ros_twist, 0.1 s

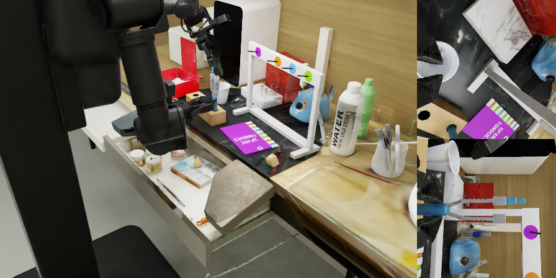R 405 3 91, 100 0 0, 0 -100 0, 18. L 535 138 124, 6 -58 -81, -80 -51 30, 16. Camera -380 -1075 737, 49 70 -52, 81 -58 -1

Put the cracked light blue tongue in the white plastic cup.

right_twist: {linear: {x: 0.005, y: 0.001, z: -0.014}, angular: {x: 0.00, y: 0.00, z: 0.00}}
right_gripper: {position: 0.000}
left_twist: {linear: {x: 0.000, y: 0.000, z: 0.000}, angular: {x: 0.00, y: 0.00, z: 0.00}}
left_gripper: {position: 0.016}
